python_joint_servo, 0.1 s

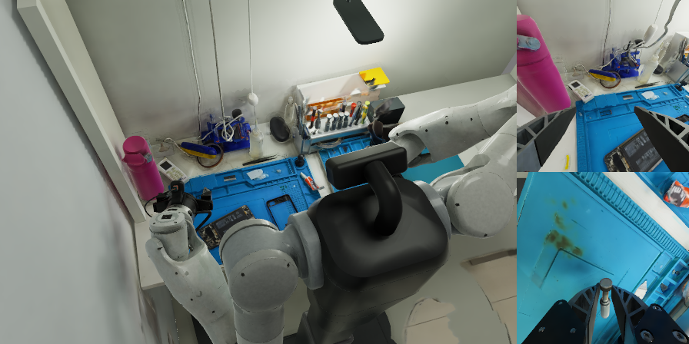R joints 31 -29 -73 -125 4 31 28, 319 -274 71, 26 -4 -97, 86 46 21, 15. L joints 114 -83 -123 -133 10 50 -55, 355 287 177, 77 -25 -58, -28 -96 5, 80. Camera -252 271 1168, 52 -15 -84, -28 -96 0
right.servo_j([0.544, -0.514, -1.273, -2.183, 0.069, 0.532, 0.492])
right.gripper.move(0.015)
left.servo_j([1.989, -1.453, -2.148, -2.321, 0.176, 0.876, -0.967])
left.gripper.move(0.080)

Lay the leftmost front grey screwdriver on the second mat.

right.servo_j([0.697, -0.477, -1.411, -2.190, 0.007, 0.493, 0.640])
right.gripper.move(0.000)
